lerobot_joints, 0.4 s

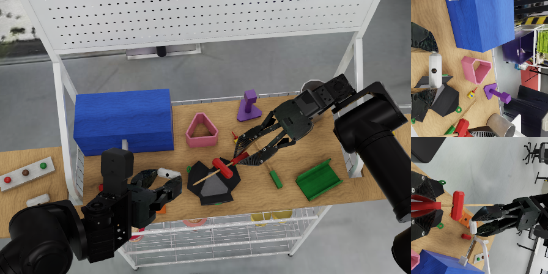R joints -58 -24 54 -46 -28 -22 94, 503 -54 236, -33 82 -47, 87 46 19, 11. L joints -47 64 -57 -125 106 34 37, 482 107 221, 60 -45 -66, -41 -88 23, 49. Camera 146 60 1100, 43 -5 -90, -11 -99 0
{"right_j1.pos": -58.4, "right_j2.pos": -24.3, "right_j3.pos": 53.7, "right_j4.pos": -45.7, "right_j5.pos": -27.7, "right_j6.pos": -21.6, "right_j7.pos": 93.9, "right_grip.pos": 12, "left_j1.pos": -47.3, "left_j2.pos": 64.2, "left_j3.pos": -57.3, "left_j4.pos": -124.9, "left_j5.pos": 106.2, "left_j6.pos": 33.8, "left_j7.pos": 36.6, "left_grip.pos": 51}

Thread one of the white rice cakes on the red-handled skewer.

{"right_j1.pos": -58.4, "right_j2.pos": -24.3, "right_j3.pos": 53.7, "right_j4.pos": -45.7, "right_j5.pos": -27.7, "right_j6.pos": -21.6, "right_j7.pos": 93.9, "right_grip.pos": 0, "left_j1.pos": -38.1, "left_j2.pos": 76.0, "left_j3.pos": -57.0, "left_j4.pos": -133.5, "left_j5.pos": 88.4, "left_j6.pos": 18.9, "left_j7.pos": 16.4, "left_grip.pos": 40}
